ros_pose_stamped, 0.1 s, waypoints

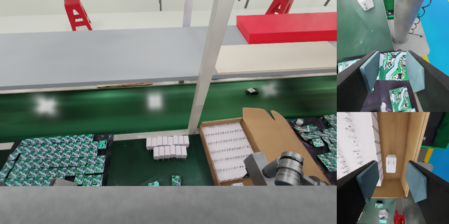R 227 -347 131, -1 0 -100, -99 -16 1, 41. L 142 344 95, -8 -60 -80, -99 12 1, 38. Base. Camera 74 1 851, 59 -1 -81, 0 -100 1
right_pose: {position: {x: 0.2273, y: -0.3470, z: 0.1312}, orientation: {x: 0.760, y: -0.650, z: -0.003, w: 0.001}}
right_gripper: {position: 0.0412}
left_pose: {position: {x: 0.1419, y: 0.3442, z: 0.0946}, orientation: {x: 0.630, y: -0.708, z: 0.208, w: 0.243}}
left_gripper: {position: 0.0381}
base: {forward: 0.0000, left: 0.0000, turn_left: 0.000}

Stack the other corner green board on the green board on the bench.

right_pose: {position: {x: 0.2273, y: -0.3460, z: 0.1585}, orientation: {x: 0.762, y: -0.648, z: -0.001, w: -0.004}}
right_gripper: {position: 0.0395}
left_pose: {position: {x: 0.1460, y: 0.3184, z: 0.0966}, orientation: {x: 0.624, y: -0.713, z: 0.211, w: 0.241}}
left_gripper: {position: 0.0278}
